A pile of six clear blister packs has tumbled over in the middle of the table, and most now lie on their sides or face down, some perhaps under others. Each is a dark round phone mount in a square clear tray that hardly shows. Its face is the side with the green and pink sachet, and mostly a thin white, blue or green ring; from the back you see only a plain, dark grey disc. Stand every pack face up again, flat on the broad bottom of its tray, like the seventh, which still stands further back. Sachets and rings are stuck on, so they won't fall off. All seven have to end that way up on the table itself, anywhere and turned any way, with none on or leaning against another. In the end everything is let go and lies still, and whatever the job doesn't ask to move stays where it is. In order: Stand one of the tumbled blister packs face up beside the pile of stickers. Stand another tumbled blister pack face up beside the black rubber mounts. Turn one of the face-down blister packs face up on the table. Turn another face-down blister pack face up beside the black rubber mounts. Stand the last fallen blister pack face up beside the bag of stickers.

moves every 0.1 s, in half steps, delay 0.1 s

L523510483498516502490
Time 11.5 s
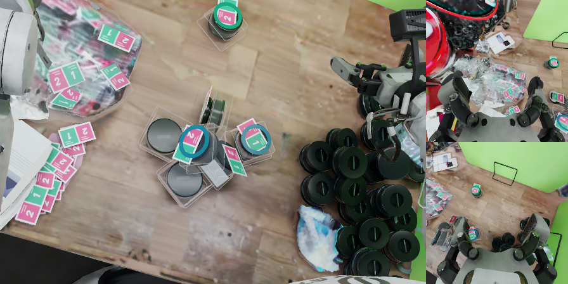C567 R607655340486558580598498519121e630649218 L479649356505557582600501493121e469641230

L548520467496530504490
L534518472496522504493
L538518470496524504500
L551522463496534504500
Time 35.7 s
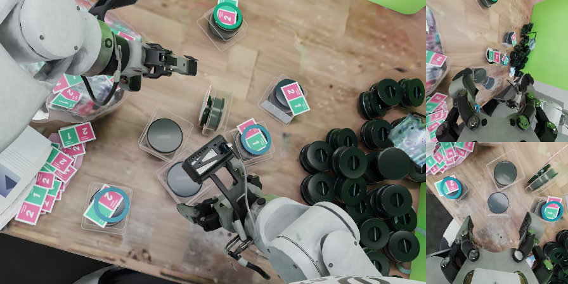C567 R550694291464582545577499563105e618647199 L532677331575564515566426488093e454624250

R496506504 L488504499
R496500504 L492502499
R496498504
R498498502
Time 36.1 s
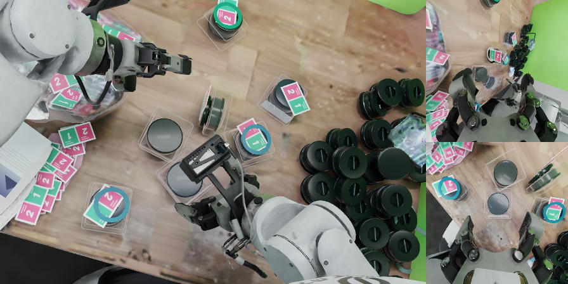C567 R549695291464582545577500563105e618647199 L531677331576564515565425489093e453624250

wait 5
R494512506
R489524509
R489538511498500500500
R491538511
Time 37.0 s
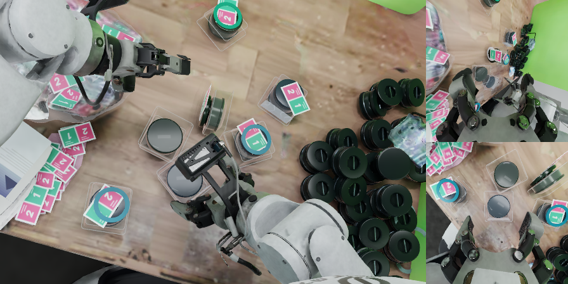C567 R548698293463581545577500563105e617647200 L531677331576564514565425489093e453624250

R493536512
R495528510
R495524508
R498518506
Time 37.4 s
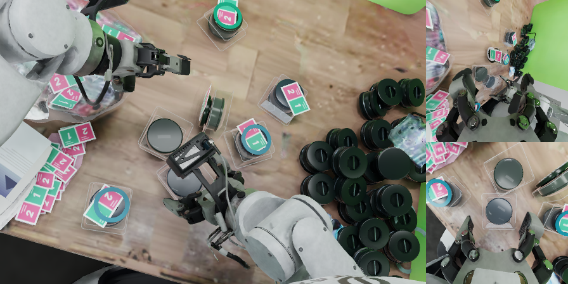C567 R546705295463582545577500563105e615648203 L531677331576564514565425489093e453624250

R498516506
R498514506
R498514504
R498514504
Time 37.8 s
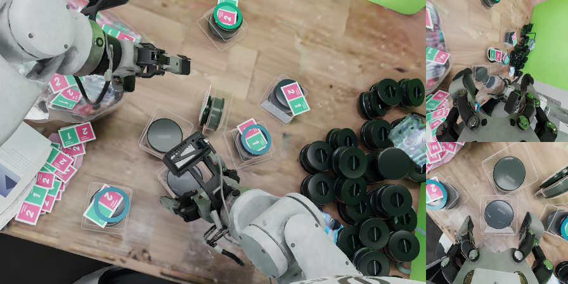C567 R545707296463582545577500563105e615649204 L531677331576564514565425489093e453624250

R500512504
R500506502
hold
hold
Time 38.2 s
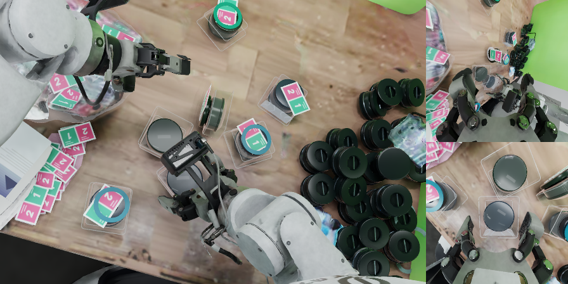C567 R545709296463582545577500563105e614649205 L531677331576564514565425489093e453624250

hold
R502502500498500500460 L500500500500500500517
R502502500498500500460 L500500500500500500517
R502502500500500500460 L500500500500500500511
R500502498500500500460
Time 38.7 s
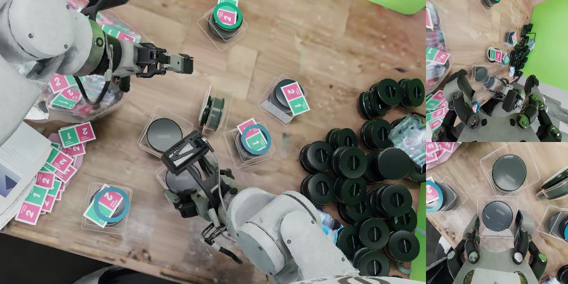C567 R545709296463582544578500563076e614649205 L531677331576564514565425489110e453624250

R500502498500500500460
R500502498498500500460
hold
R501478490 L496482498489498489500
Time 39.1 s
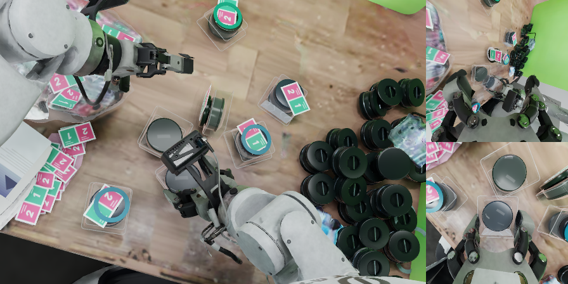C567 R545709296463582544578501563076e614649204 L531677331576564514565425489110e453624250

R501456484 L492464493479496479500
R496434496509502515490 L486456499476492474500
R496428506514502529490 L486454499474492474500
R501434516516502531490 L484458499472492476500
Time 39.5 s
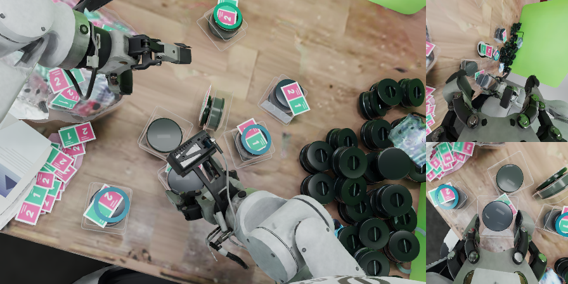C567 R544700295458578546578504563076e616648202 L530669329584553508553415503110e453624250

R502438526516504531490 L486458499474492474500
R502440530516504533490 L488454499474492474500
R502442532516504533490 L488456497472492474500
R502444536516504531490 L490458497474494474500
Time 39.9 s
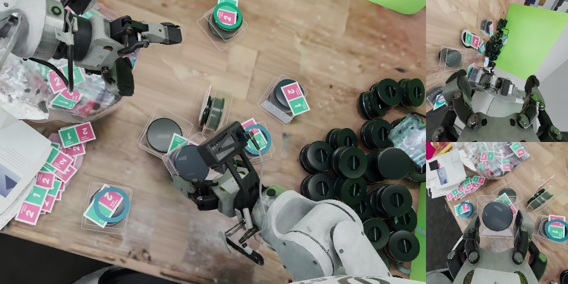C567 R543686300441558556576517562075e621646197 L527659328594535503533409526110e453623250

R500442536516504531490 L490462497475494476500
R502442538514504531490 L492464497477494478500e490492499
R502446538514504531490 L494466496479494479500e486492497
R499444540516506531490 L494476496481496485500
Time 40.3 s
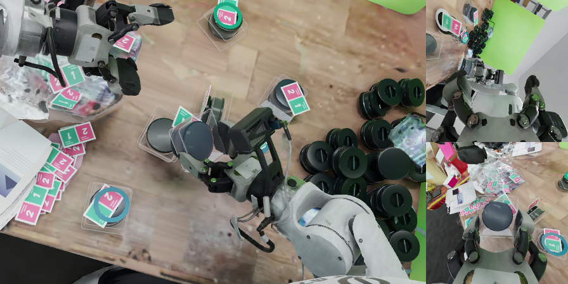C567 R543674307431537563573528563075e622646197 L526650327598519502516411542110e453624249

R499444540516506533490 L498478496483496485500
R497442540516504533490 L504480498485496487500
R499442542516504531490 L508482499485496487500
R497440542516504533490 L516488499491498489500
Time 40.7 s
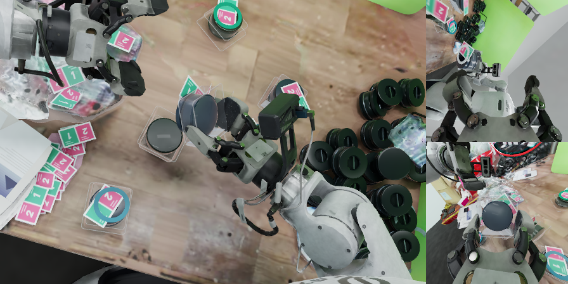C567 R542663314427514567567537564075e620647200 L526645326600509503506415553110e452624249

R497442542516504533490 L518496499494498494500e498496504
R499446540514504531490 L518500501e494492506
R500452534512504527490 L512506499
R500460528511502521490 L510502501
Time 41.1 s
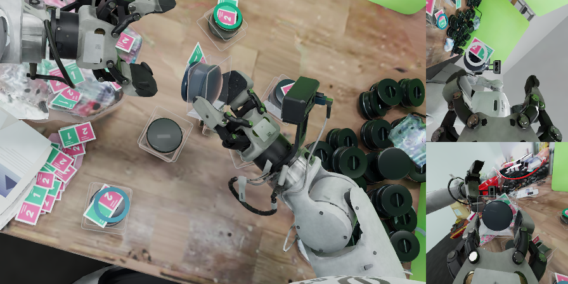C567 R542653321429492569560545567075e617649204 L529645326600506504503417555110e452624249

R499468522509502517490 L510500501
R501472520507502512490 L510500501
R499474516505502510490 L508500501
R499476514505502510490 L506502500
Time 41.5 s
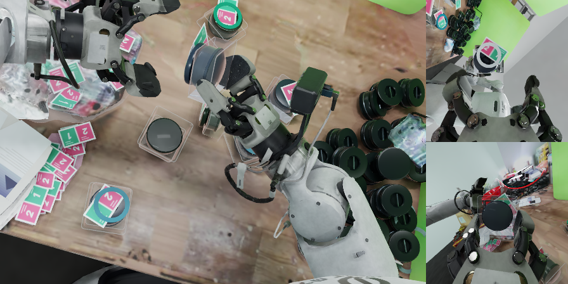C567 R542649325430483570556547568075e615649207 L530645326600506504503416555110e452623249

R499480510505500508490 L506502500e493490508
R499482510503500508490 L506500500e491488507
R501480510503502508490 L502504500
R499480510505502508490 L504502500
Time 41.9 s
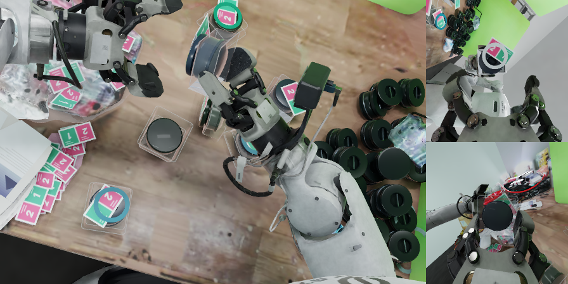C567 R542646326432477569554549569075e614650209 L530645326600506504503416555110e451622249

R499486508504500506490
R500490506
R500492502
R500492502
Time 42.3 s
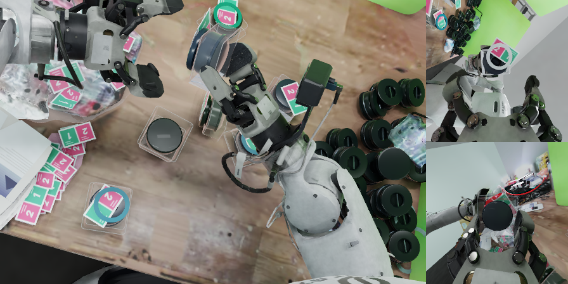C567 R542645327432475569553549569075e613650210 L531645326600506504503416555110e451622250

R500492502
R500492502
R500494502
hold
hold
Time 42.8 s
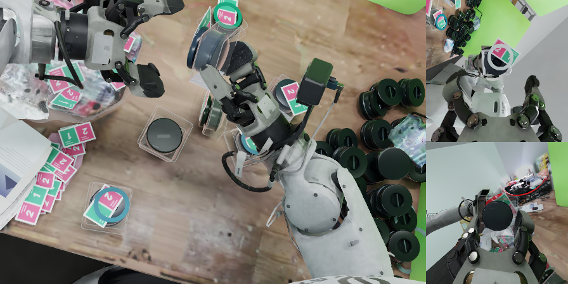C567 R542645327432475569553549570075e613650210 L531645326600506503503416555110e452623250

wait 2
L522502501496500502500
L540504503494502502500
L536502498
L528502500
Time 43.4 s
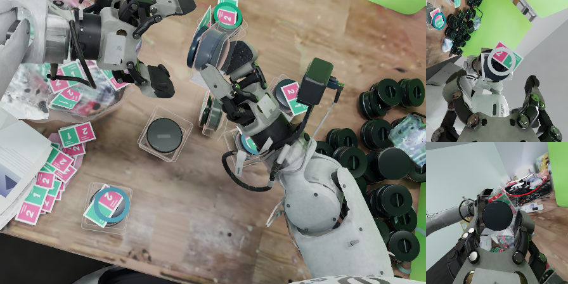C567 R542644327432475569553549570075e613650210 L536646326600507502504418557110e453623251

L526504500498500502500
L528502498
L522502497
L518502499
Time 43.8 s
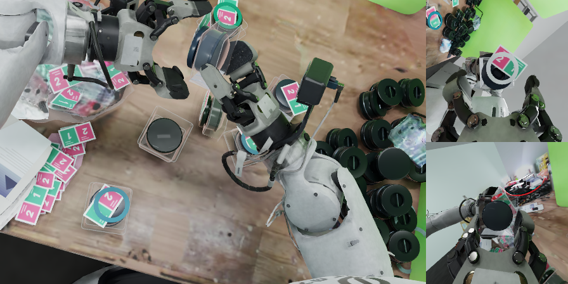C567 R542644327432475569553549570075e613650210 L541646327600507503505418557110e455624252

L516502499498500500500
L516500499
L516500499
L516502497
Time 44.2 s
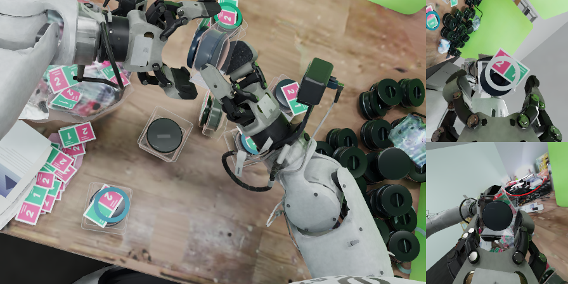C567 R542644327432475569553549570075e613650210 L544646327600507503504419558110e457625252

L508502497
hold
hold
hold
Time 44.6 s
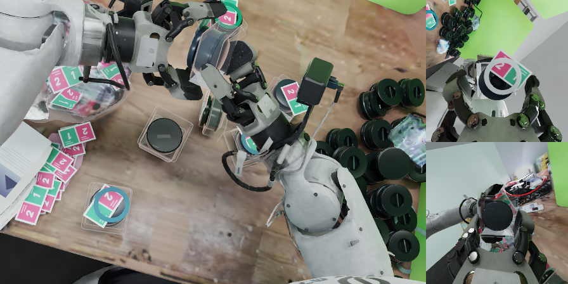C567 R542644327432475569553549570075e613650210 L545646327600507503504419558110e457625252

L500502498498500500460
L500500500498500500460
L500500500500500500460
L500498500500500500460
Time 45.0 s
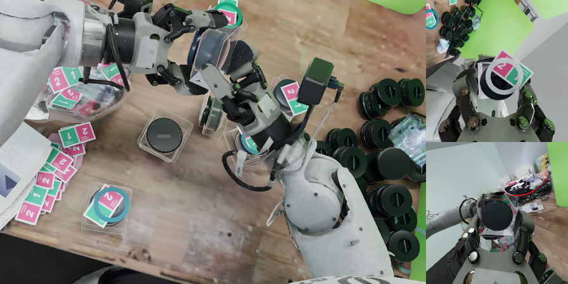C567 R542644328432474569553549570075e613650210 L545647327600507503505419559083e457625252

L500498500500500500460
L500498500500500500460
hold
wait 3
R500502498500500498526
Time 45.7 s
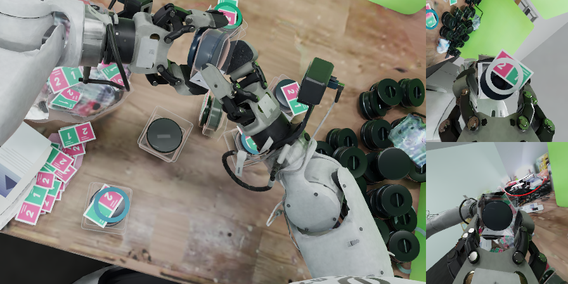C567 R542644328432474569553549570075e613650210 L545647327600508503505419558083e457625252

R500502498500500498526
R500502498500500500523
R500502500500500500506
hold
